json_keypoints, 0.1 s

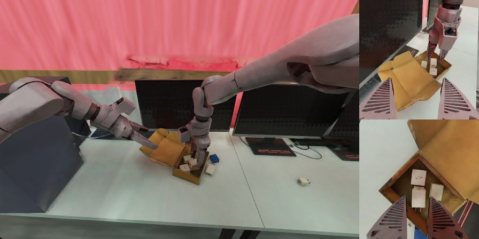R 540 -45 59, -1 4 -100, 93 36 0, 56. L 535 163 196, 34 -62 -71, -88 -48 0, 119. Base. Camera 49 24 607, 84 2 -54, 3 -100 1
{"right": {"points": [541.4, -49.2, 178.7, 504.5, -58.7, 58.7, 575.4, -30.9, 58.9]}, "left": {"points": [494.5, 237.3, 281.2, 474.1, 129.7, 196.4, 595.8, 196.0, 196.1]}, "base": [0.0, 0.0, 0.000]}

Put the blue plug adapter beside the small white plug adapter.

{"right": {"points": [540.6, -50.5, 189.9, 502.8, -60.4, 69.9, 575.5, -31.9, 70.1]}, "left": {"points": [494.5, 237.3, 281.4, 474.2, 129.7, 196.5, 595.8, 196.2, 196.2]}}
